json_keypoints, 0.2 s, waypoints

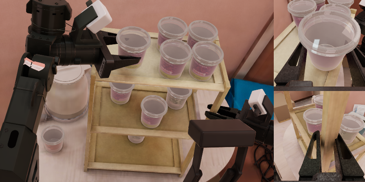R 215 -117 325, 58 80 -13, 81 -59 0, 21. L 263 96 480, 25 -95 -20, -97 -25 -2, 57. Camera -250 218 954, 64 -19 -75, -14 -98 13
{"right": {"points": [144.6, -212.7, 340.7, 198.2, -104.5, 324.9, 231.4, -128.7, 325.0]}, "left": {"points": [232.8, 209.5, 504.1, 225.6, 86.1, 479.3, 300.3, 105.6, 480.9]}}

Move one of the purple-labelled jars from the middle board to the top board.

{"right": {"points": [144.1, -212.6, 341.3, 202.1, -107.6, 325.2, 227.9, -126.8, 325.3]}, "left": {"points": [274.2, 192.7, 487.0, 268.1, 70.7, 462.2, 333.7, 86.0, 462.1]}}
